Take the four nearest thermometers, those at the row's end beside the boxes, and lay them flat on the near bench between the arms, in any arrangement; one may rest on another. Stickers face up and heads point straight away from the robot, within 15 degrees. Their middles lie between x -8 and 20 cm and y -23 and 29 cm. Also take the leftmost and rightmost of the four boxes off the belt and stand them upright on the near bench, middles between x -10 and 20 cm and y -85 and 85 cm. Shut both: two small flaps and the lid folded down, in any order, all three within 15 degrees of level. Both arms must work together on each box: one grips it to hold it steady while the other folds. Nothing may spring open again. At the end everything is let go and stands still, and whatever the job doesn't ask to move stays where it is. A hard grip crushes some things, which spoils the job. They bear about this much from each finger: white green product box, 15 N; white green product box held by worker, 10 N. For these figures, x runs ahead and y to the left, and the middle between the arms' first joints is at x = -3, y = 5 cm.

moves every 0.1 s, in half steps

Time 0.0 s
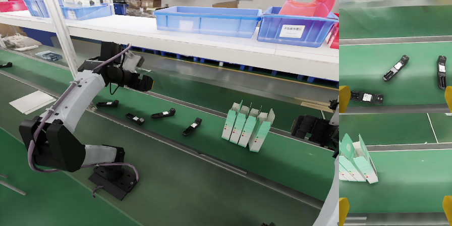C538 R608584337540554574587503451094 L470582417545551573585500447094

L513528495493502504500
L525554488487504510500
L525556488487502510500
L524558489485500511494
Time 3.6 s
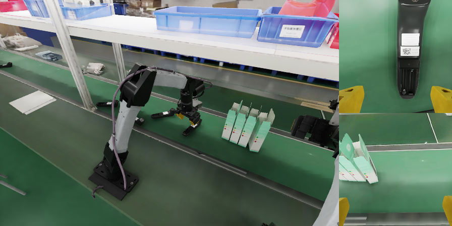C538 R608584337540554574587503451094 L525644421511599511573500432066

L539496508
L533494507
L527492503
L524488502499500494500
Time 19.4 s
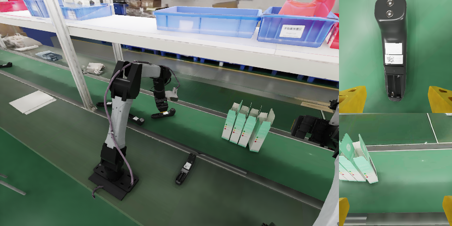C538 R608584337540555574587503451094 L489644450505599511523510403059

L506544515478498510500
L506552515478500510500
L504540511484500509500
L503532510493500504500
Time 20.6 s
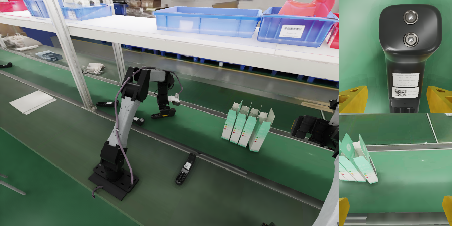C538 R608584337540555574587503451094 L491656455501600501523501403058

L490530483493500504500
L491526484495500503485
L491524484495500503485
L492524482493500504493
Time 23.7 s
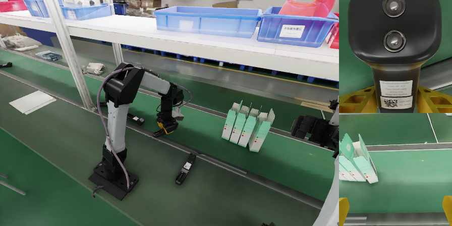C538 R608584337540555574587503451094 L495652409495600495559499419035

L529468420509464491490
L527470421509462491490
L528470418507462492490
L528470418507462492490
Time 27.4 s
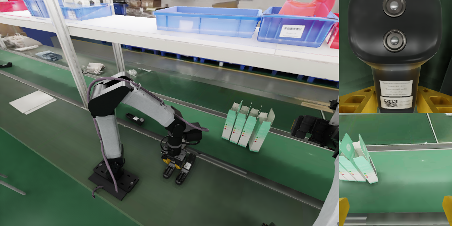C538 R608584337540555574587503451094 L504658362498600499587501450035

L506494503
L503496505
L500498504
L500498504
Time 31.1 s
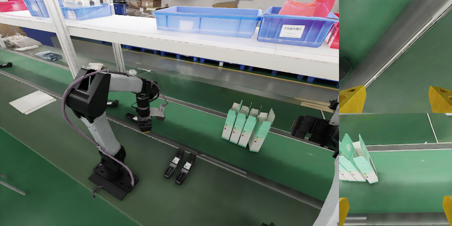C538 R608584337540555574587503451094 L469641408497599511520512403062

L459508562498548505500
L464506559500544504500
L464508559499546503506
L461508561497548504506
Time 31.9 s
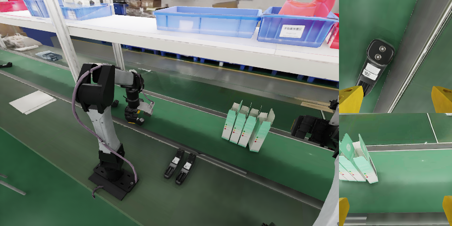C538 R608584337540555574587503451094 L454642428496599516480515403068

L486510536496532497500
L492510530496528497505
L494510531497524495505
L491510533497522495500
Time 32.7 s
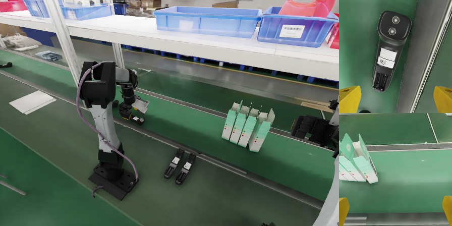C538 R608584337540555574587503451094 L448642436497598517460515409072

L497512520497512495500
L499512519496512493500
L502512515496508493500
L506512510496506493500
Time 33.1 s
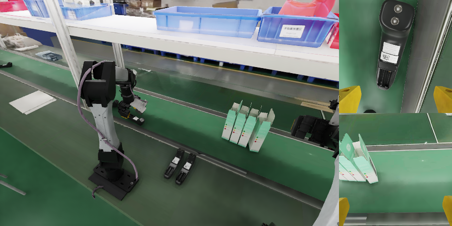C538 R608584337540555574587503451094 L446642438497598518456515411072

L508512507496502493500
L508512507496502493500
L508512507496500493500
L507512505496500493500
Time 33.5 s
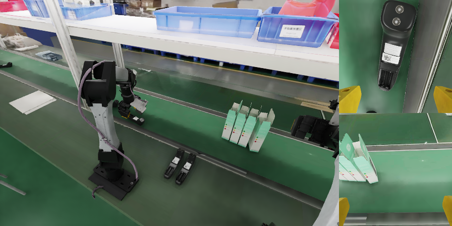C538 R608584337540555574587503451094 L447642439498599517455515412072

L506510503497500495500
L504506503
hold
hold
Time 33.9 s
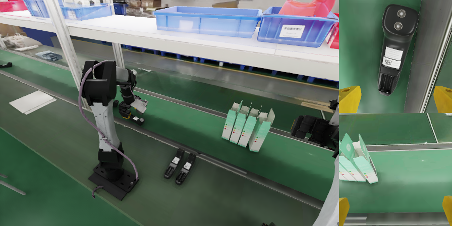C538 R608584337540555574587503451094 L448643439500599516456515412072

hold
hold
L497510511489500501491
L493522524480498502491
L491540528473498501495
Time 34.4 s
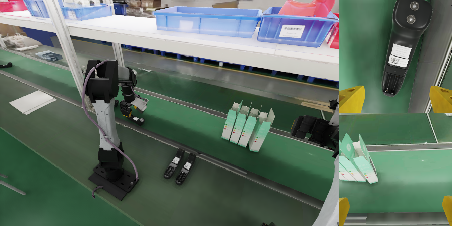C538 R608584337540555574587503451094 L447644442500599513456512411064

L491548521473498501500
L494540515479500500500
L497534506488500500500
L497528499493502499500
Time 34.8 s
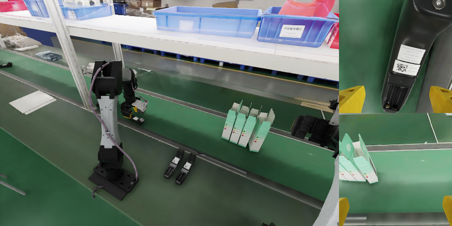C538 R608584337540555574587503451094 L446652446500600500457500410064

L500526496
L500524496
L499524494
L500524491
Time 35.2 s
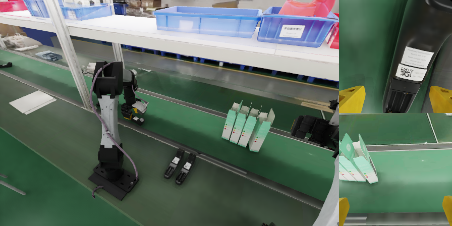C538 R608584337540555574587503451094 L446655447500600501456500410064

L499526487
L499526482
L500524479494500501500
L499524478492500502500
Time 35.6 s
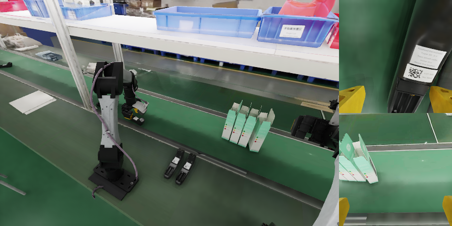C538 R608584337540555574587503451094 L446656449500600503456502410064

L499524473491500500500
L500524470489500501500
L500524470489500501485
L500522472489500501485
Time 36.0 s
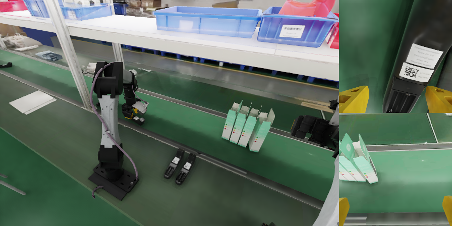C538 R608584337540555574587503451094 L446656449500600502456502410052

L500522472491500500493
L501518477491500500500
L499510487
L501504493
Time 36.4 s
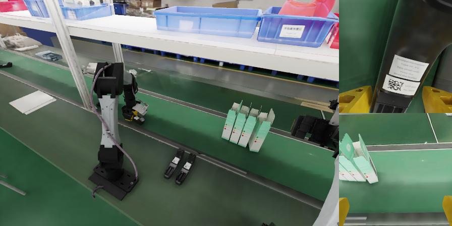C538 R608584337540555574587503451094 L446658446500600499456499410049

L500500496500500500475
L501500497500500500475
L499498498500500500487
L500498500500500500490
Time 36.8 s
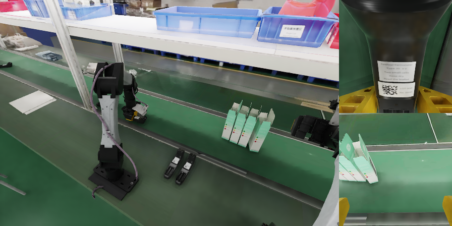C538 R608584337540555574587503451094 L446659446500600498456499410035

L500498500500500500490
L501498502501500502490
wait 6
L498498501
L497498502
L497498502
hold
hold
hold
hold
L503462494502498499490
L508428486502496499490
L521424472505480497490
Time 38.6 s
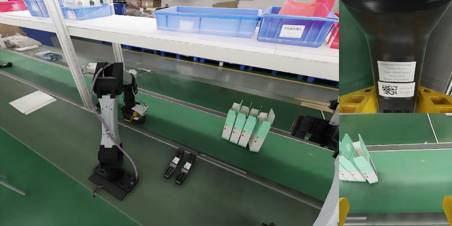C538 R608584337540555574587503451094 L445656442498600493458493409035

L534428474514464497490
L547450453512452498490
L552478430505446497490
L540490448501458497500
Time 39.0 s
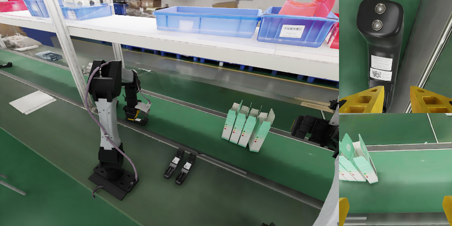C538 R608584337540555574587503451094 L450650434498600497474497403025

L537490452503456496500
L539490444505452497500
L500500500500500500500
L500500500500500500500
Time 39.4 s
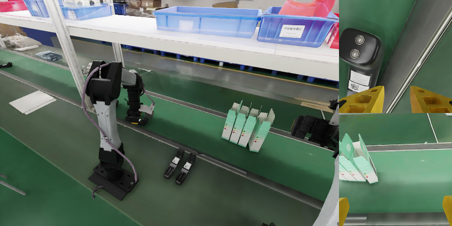C538 R608584337540555574587503451094 L454650427498600496490496401024

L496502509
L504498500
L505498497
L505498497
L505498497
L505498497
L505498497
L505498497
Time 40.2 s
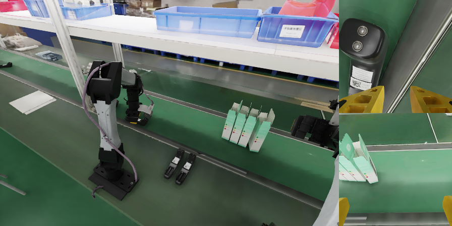C538 R608584337540555574587503451094 L453650428497600496490496401024

L502494512501512497532
L500492528502522495532
L496488546503532494515
L496484562505538493500
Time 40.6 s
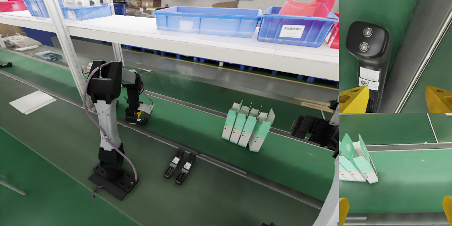C538 R608584337540555574587503451094 L453649431498600498480497402056

L494502563503538494500
L493516557503536494500
L496518541501528493500
L499520531502518495500
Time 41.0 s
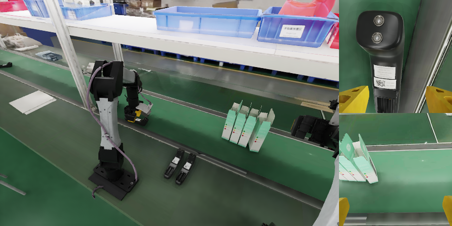C538 R608584337540555574587503451094 L452651435499600497465497406056

L501520527504510495500
L501524522503504496500
L501526513
L499530507
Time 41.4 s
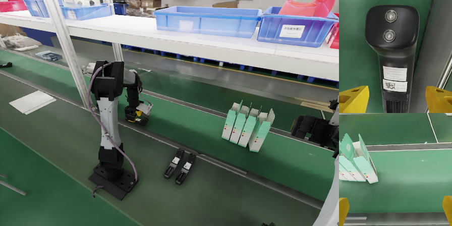C538 R608584337540555574587503451094 L452653438499600500463499407056

L498530505
L498532501
L498530497494500497500
L498528497494500497500
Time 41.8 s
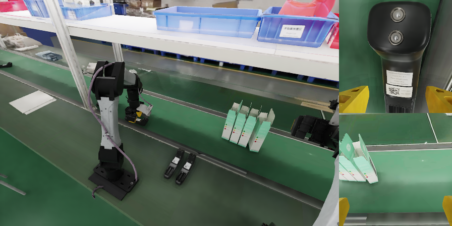C538 R608584337540555574587503451094 L452655439499600500462500407056

L498526497
L498522497
L497522495494500497500
L498520497494500497487
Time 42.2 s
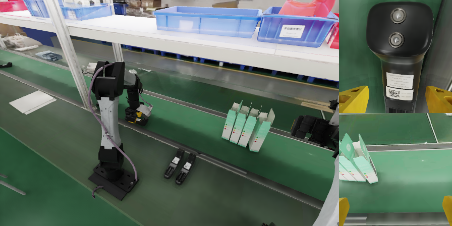C538 R608584337540555574587503451094 L452655439500600501462500407056

L498520497495500498487
L498520497496500497493
L499514498
L499508498
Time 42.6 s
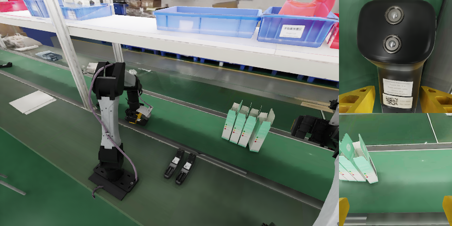C538 R608584337540555574587503451094 L452658439500600499462499407043

hold
L500502500499500498481
L498500501500500500481
L498498501500500500489
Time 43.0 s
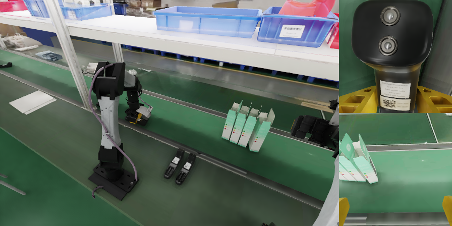C538 R608584337540555574587503451094 L452658438501600498462499407035

L499498503500500500490
L499498503500500500490
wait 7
L500498504
L500498504
hold
hold
L504464495
L508430489
L519428476504482500490
L528434473512466500490
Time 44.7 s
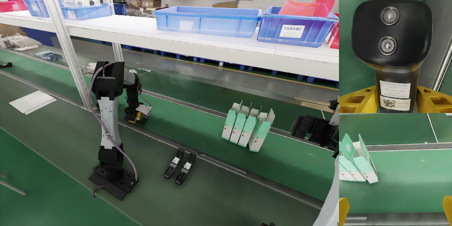C538 R608584337540555574587503451094 L452653436501600495466496406035

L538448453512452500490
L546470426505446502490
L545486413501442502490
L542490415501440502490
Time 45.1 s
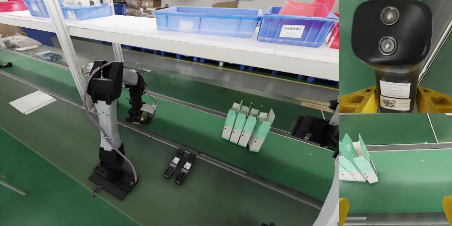C538 R608584337540555574587503451094 L459649427501600497488497401035

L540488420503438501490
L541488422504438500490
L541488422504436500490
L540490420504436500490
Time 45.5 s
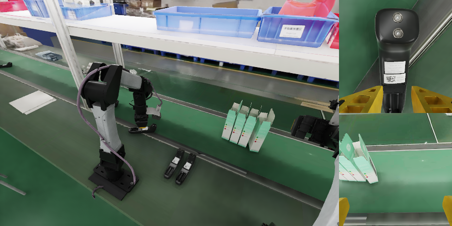C538 R608584337540555574587503451094 L466648415501600497514497401026

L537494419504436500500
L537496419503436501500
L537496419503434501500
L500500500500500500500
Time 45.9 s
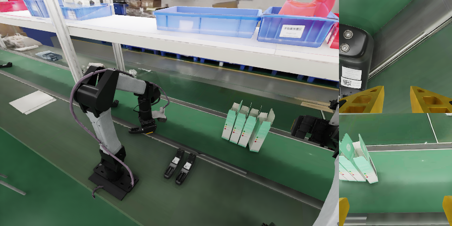C538 R608584337540555574587503451094 L472648405501600498538498407025

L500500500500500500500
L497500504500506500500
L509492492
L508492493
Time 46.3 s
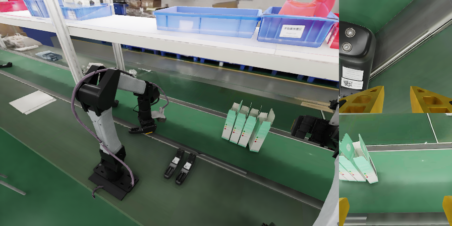C538 R608584337540555574587503451094 L471648406501600497537497407025

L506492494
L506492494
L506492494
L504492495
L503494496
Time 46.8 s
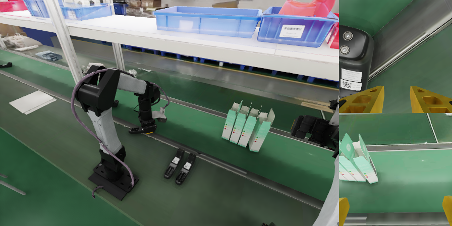C538 R608584337540555574587503451094 L472648406501600497537497407025

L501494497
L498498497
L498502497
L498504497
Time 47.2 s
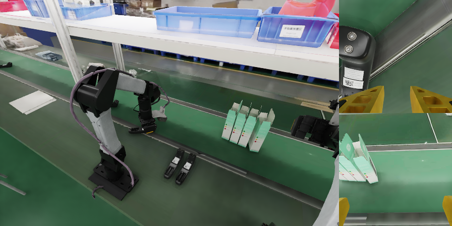C538 R608584337540555574587503451094 L472647406502600498537498407025

L498504497
L485502511501512502533
L475500525501520502533
L463498544502534503516
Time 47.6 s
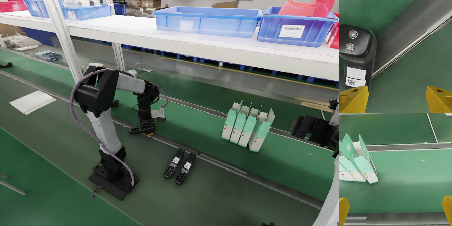C538 R608584337540555574587503451094 L471647407502600499533498406057

L455496559504542503500
L460508564504544503500
L466520558504542503500
L474524544502534503500
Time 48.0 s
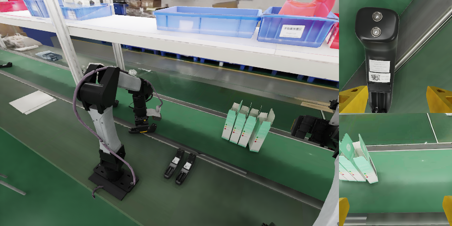C538 R608584337540555574587503451094 L465649413502600498517498402057

L485526534504524503500
L490526526504516503500
L492528518502510503500
L488532507498506505500
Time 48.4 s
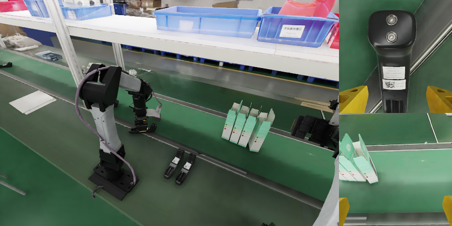C538 R608584337540555574587503451094 L465651417503600502510502401057

L487534501496504505500
L486538496494502506500
L486538496494502506500
L485534494494502506500
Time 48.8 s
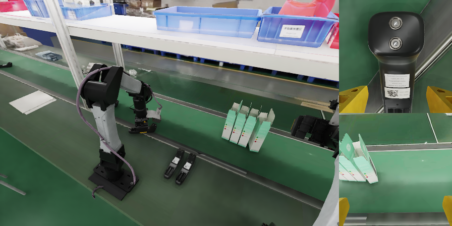C538 R608584337540555574587503451094 L465653418503600503509503400057

L485530494494502506500
L485528494494502506500
L486526496494502506500
L485522494494502506500
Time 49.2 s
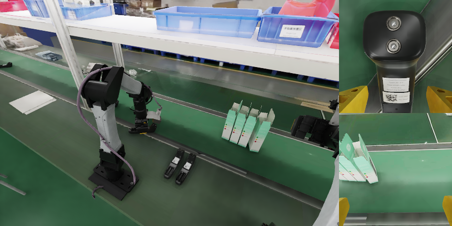C538 R608584337540555574587503451094 L465655418503600502509502400057

L486520496494502506485
L486520496496502505485
L486520496496502505493
L488516495496502505500
